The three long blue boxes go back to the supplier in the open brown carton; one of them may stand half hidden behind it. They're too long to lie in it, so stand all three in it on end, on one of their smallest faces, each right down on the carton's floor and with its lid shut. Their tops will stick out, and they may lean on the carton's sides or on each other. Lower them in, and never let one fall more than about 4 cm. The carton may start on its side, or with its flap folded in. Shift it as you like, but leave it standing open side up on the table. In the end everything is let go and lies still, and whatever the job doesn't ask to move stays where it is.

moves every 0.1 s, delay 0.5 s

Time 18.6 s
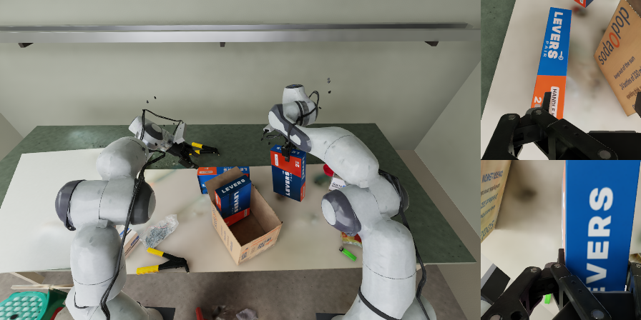C546 R556686437509599486556506583053e579630331 L441711445576565501508493401088e413626334

R500427421502473494490 L502512501499498495500
R497437418503473494490 L502508498498497496500
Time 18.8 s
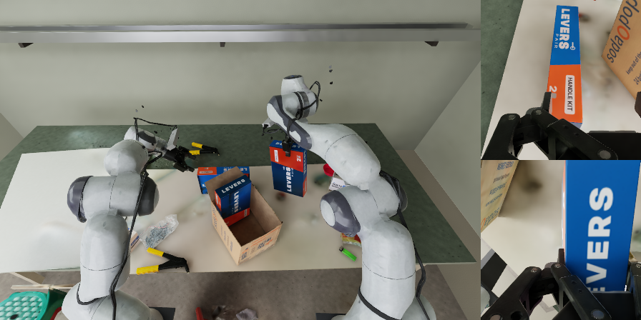C546 R555675433510599489544506589053e579627328 L436720449584555502504497400088e410634343

R492449417504474493490 L500510496498496497500
R489458417504474493490 L498512494497496497500
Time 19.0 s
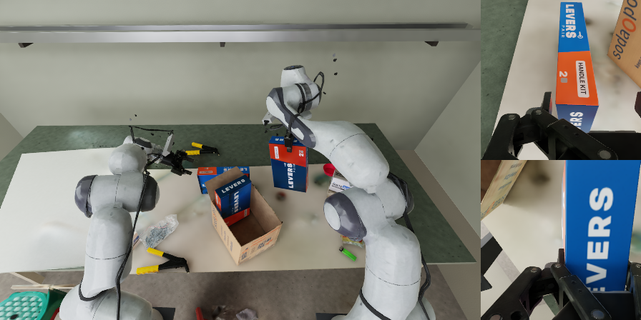C546 R553666428511599491534505594053e579623324 L434725451586551502502499400088e408638346

R484469419504475493490 L498513494497496497500
R482477422505476493490 L498511495497496498500
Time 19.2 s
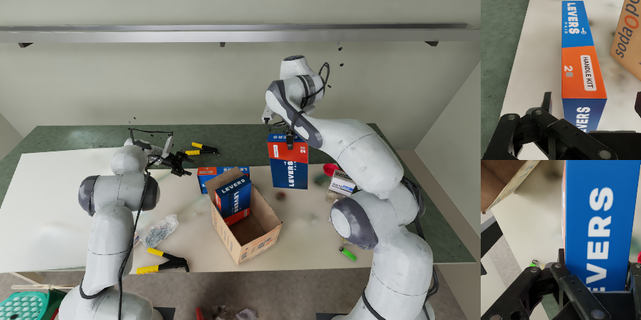C546 R547653416511599494515505599053e581617314 L435725452587550501501500400088e407640348

R478485428506477493490 L499507497499498499500
R475491433507478493490 L499502499
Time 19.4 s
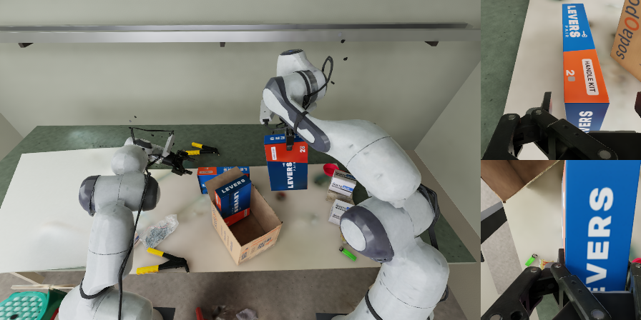C546 R541647405511599496500504600053e582612305 L435724452587549501501500400088e407640348

R474496443508481493490 L500499501
R474499451509483494490 L500498502
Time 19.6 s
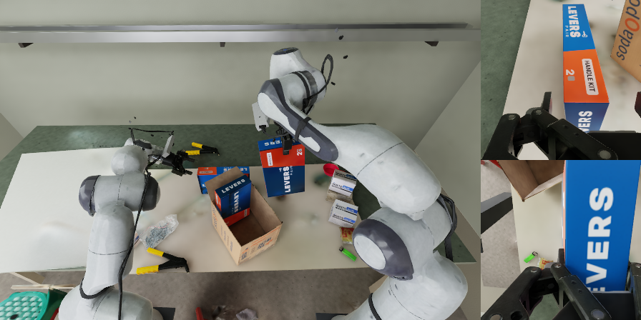C546 R535644395512599497488504599053e583610299 L435726451588548501502499400088e407640348

R484498467509487494490 L500498502
R493495480509491495490 L500498501
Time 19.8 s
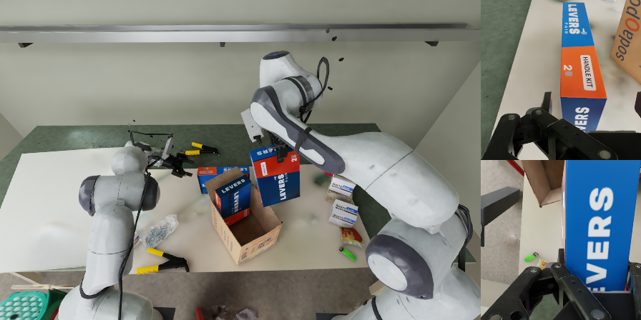C546 R525643380513599499471505596053e585608291 L435728450588547502504497400088e407640349

R509490496509496496490 L500497501
R519485506508500496490 L501497500
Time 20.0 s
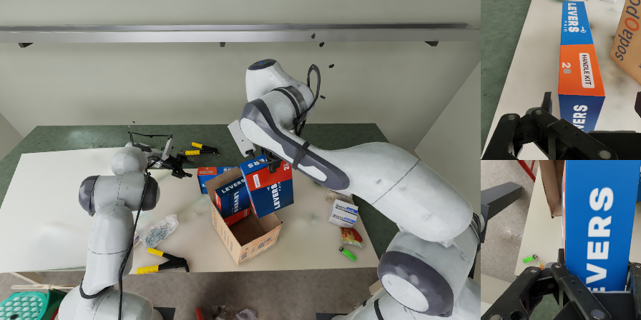C546 R516645370514599501460505592053e585607286 L435728450588547502504497400088e407640349

R526482512508502497490 L501498500
R527480512508503497490
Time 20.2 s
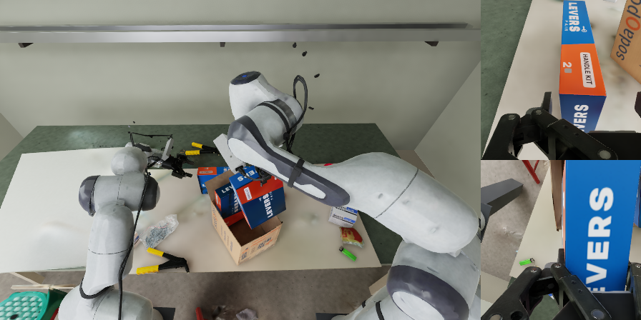C546 R508647362515599503452505588053e585607284 L435728451588547502504498400088e407640349

R526480512508503497490
R526480512508503497490
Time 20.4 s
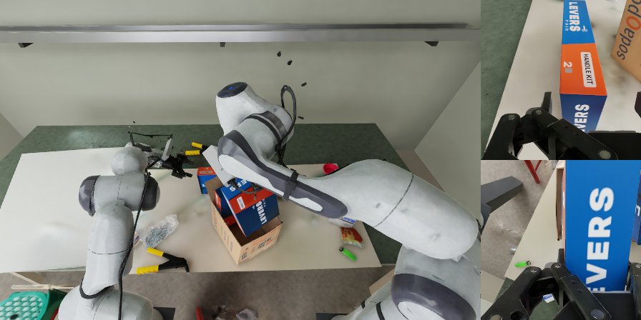C546 R505649359515599503450505586053e585606283 L435728451588547503504498400088e407640349

R524482509507502497490
R518488504504502498490
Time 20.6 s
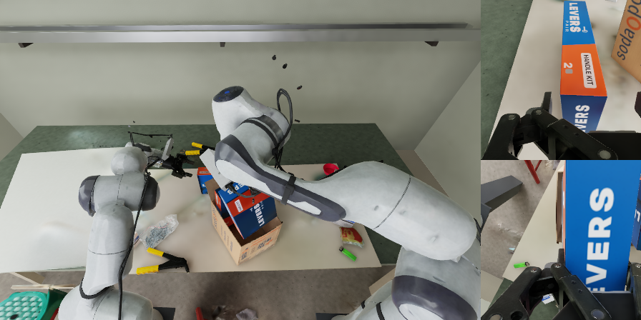C546 R505649359515599504449505586053e585606283 L435727451588547503504498400088e407640348

R510495500
R503501499
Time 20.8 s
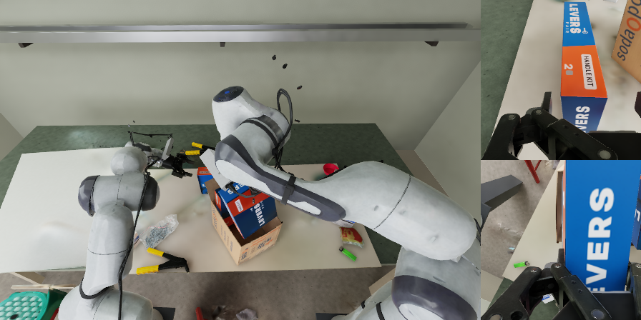C546 R506649360516599505449504586053e585606283 L435727451588547503504498400088e407640348

R498504500
R496504502
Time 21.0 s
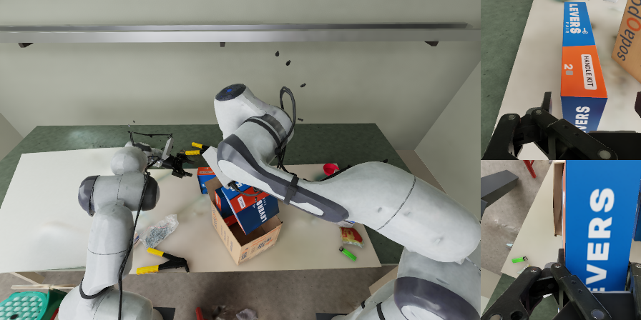C546 R509646362517598509451501587053e586606281 L435727451588547503504498400088e407640348

R496502502
R495500502
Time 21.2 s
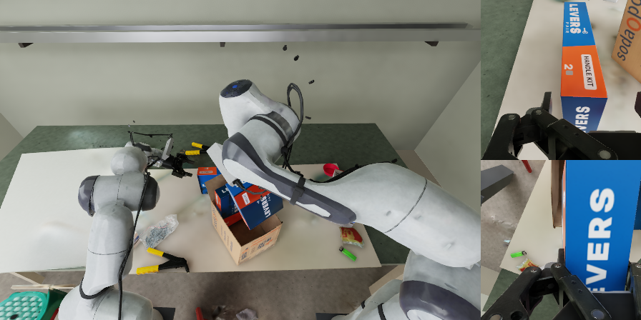C546 R512643362517598510452499587053e587606280 L435727451588547503504498400088e407640348

R495499502
R495499502
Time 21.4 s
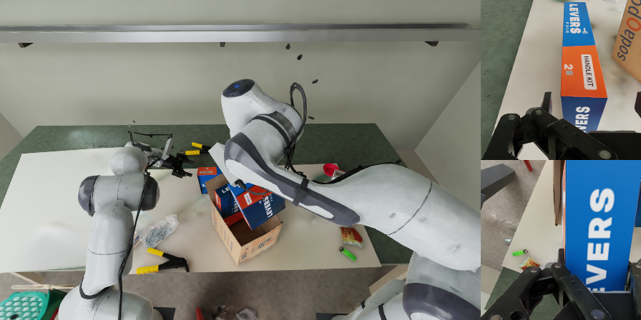C546 R513644362518598510452500588053e588606280 L435727451588547503504498400088e407640348

R495499502
R496499503
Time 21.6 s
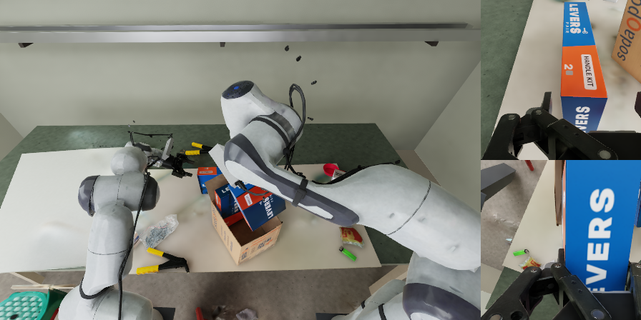C546 R513644362518598510452500588053e588606280 L435727451588547503504498400088e407640348

R496498503
R497498503
R497497502
R498498501
hold
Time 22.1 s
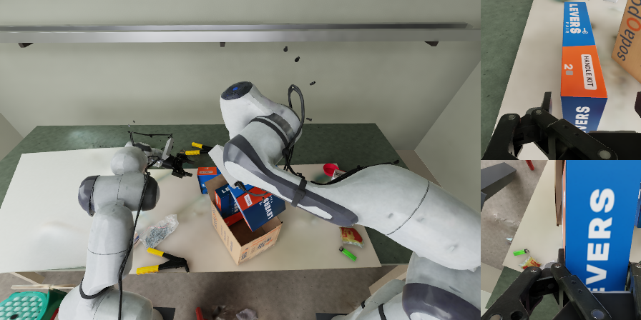C546 R513645362519598510451501587053e587606280 L435727451588547503504498400088e407640348

hold
R501500498
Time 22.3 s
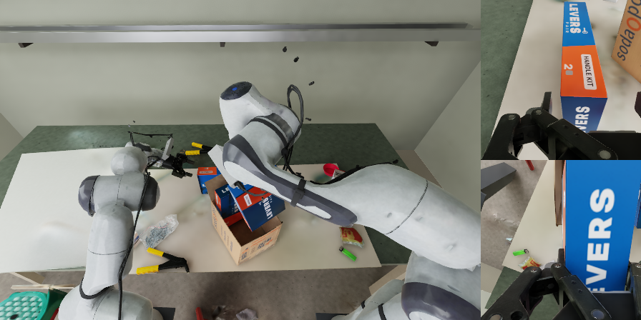C546 R512645362518598510451500587053e587606280 L435727451588547503504498400088e407640348

R501501498
R502501498
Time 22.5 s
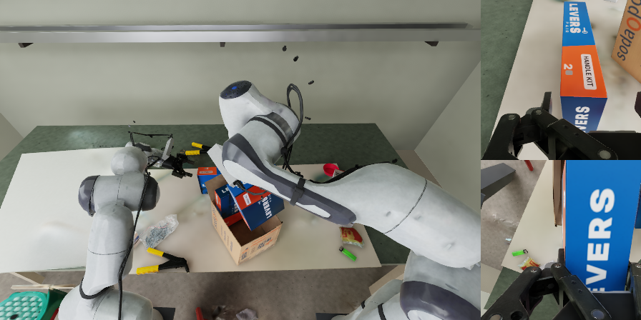C546 R512644363518598510451500587053e587606281 L435727451588547503504498400088e407640348

R502501499
R502501499
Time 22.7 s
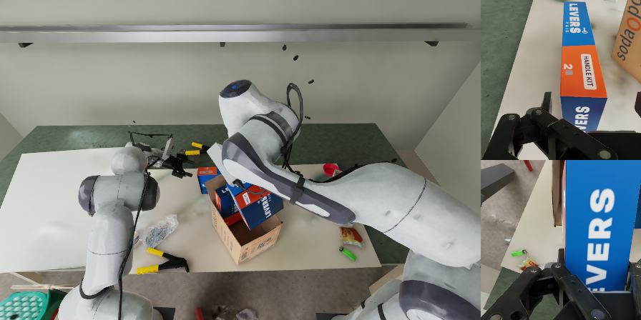C546 R511644363518598510451500587053e587606281 L435727451588547503504498400088e407640348

R502501499
R502501499
R499505498498501504490 L502508500
R496509497496501507490 L505516500
R494521496495501510490 L511533501
R493532495494501512490 L517547503
R495543495495501511490 L522556504500501499500
R501549493496501508490 L525558506
R506553491497500507490 L525551509502500497500
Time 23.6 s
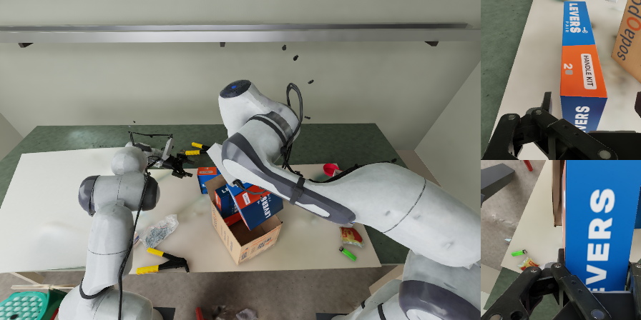C546 R511644363518598510451500587053e587606281 L435728451588547503504498400088e407640348

R510555490497500507490 L523542513502500496500
R515558489497500509490 L520532514503499496500
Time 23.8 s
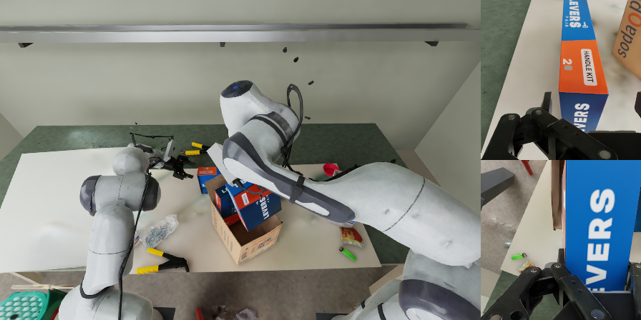C546 R509648363514599508452500588053e587606281 L437734450587549502504497400088e408642350

R519561490496501510490 L517524515503499497500
R523563490495500511490 L511514514503499497500
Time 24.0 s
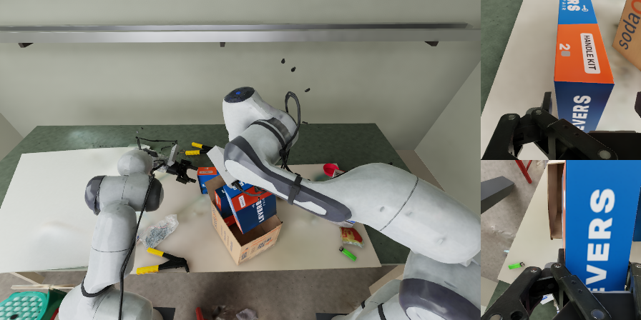C546 R508657364512599506452500588053e588606280 L441745448587550500503495400088e410646352

R525565490495500511490 L507505513503499497500
R522567490496501510490 L504500513503498497460
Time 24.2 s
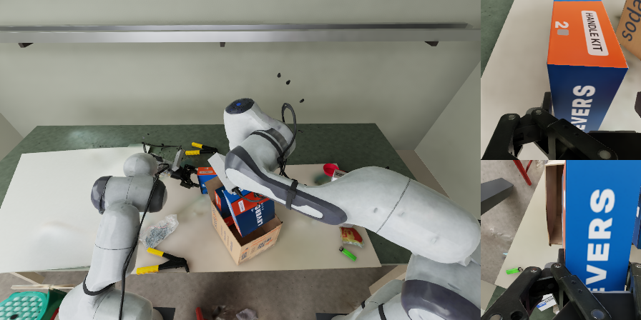C546 R508665365511599506452500588053e589606279 L445752448587549499502495400088e411650354

R518568490497501509490 L502499512503498497460
R512561489497501508490 L502499511503498496460
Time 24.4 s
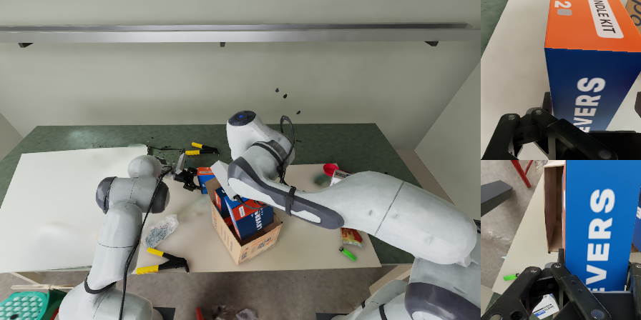C546 R510675365509600504452500588053e590606278 L447756448587549499502495400088e412653355

R508553488498501507490 L503499509502498496460
R505539490498501507490 L503500506501499496460
